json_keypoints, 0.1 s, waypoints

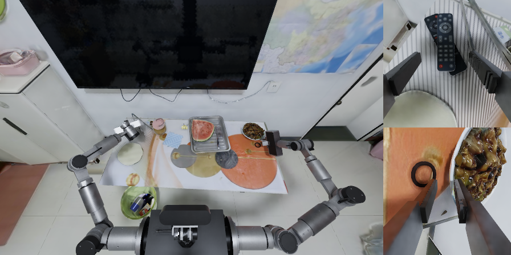R 588 -529 76, 62 14 -77, 75 18 64, 19. L 675 438 117, 55 29 -79, 46 -89 0, 56. Camera -46 -18 1027, 63 0 -78, 0 -100 0
{"right": {"points": [513.3, -546.0, 168.8, 573.1, -532.4, 63.8, 602.6, -525.4, 88.9]}, "left": {"points": [609.0, 404.1, 211.0, 692.3, 404.8, 116.7, 657.1, 471.8, 116.5]}}

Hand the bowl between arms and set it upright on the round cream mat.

{"right": {"points": [522.9, -543.8, 163.5, 583.1, -529.4, 59.0, 611.7, -522.8, 83.3]}, "left": {"points": [608.8, 403.6, 210.4, 692.4, 403.7, 116.3, 657.9, 471.1, 116.2]}}
